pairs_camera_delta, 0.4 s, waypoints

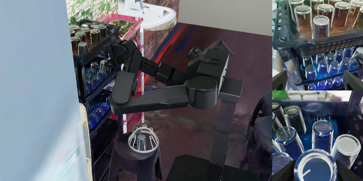R -182 -179 2085, -85 16 51, 37 -51 78, 50. L -164 -214 1679, -72 -2 70, 63 -44 64, 71. Camera 1137, 0 -83 -56

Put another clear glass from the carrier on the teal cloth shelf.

R: position x=-12 y=+16 z=+22 rotation rx=-4.0 ry=+4.8 rz=-10.5 grip=-41 | L: position x=+0 y=+0 z=+0 grip=+1
